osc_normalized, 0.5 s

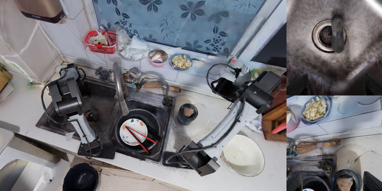R 264 -318 519, 74 18 -65, -11 -91 -39, 66. L 297 384 216, -2 0 -100, 46 -89 -1, 61. Camera -155 -16 1065, 52 3 -85, 11 -99 3

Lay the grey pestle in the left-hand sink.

[0.000, 0.000, 0.000, 0.000, 0.000, 0.000, -0.33, -0.002, 0.007, -0.002, 0.000, 0.004, 0.003, -0.27]
